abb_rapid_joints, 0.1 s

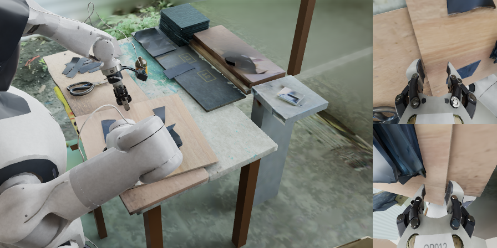R joints 28 -78 -44 -114 114 34 -6, 307 16 26, 7 27 -96, -18 -94 -28, 50. L joints -21 -37 61 -78 -40 -19 -43, 455 367 27, 14 -36 -92, -23 -92 33, 56. Camera 25 -836 1035, 38 65 -66, 86 -50 0
T_ROB_R: MoveAbsJ [27.7,-77.6,-43.9,-114.5,113.8,33.6,-6.4], vmax, fine, tool0;
T_ROB_R: g_MoveTo 50.3;
T_ROB_L: MoveAbsJ [-20.7,-36.8,60.9,-78.3,-39.7,-19.5,-42.6], vmax, fine, tool0;
T_ROB_L: g_MoveTo 56.5;

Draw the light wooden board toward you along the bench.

T_ROB_R: MoveAbsJ [27.7,-77.7,-43.7,-116.0,114.2,33.5,-6.8], vmax, fine, tool0;
T_ROB_R: g_MoveTo 50.0;
T_ROB_L: MoveAbsJ [-18.4,-39.4,59.6,-73.9,-41.2,-20.9,-43.1], vmax, fine, tool0;
T_ROB_L: g_MoveTo 56.1;
